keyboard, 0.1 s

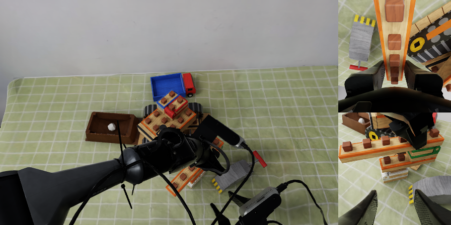R 95 604 132, -45 50 74, 85 -1 53, 45. L 65 598 257, 35 87 35, -72 1 70, 31. Camera 711, -4 84 54, 100 5 0

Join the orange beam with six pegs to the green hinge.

L> f1 x14
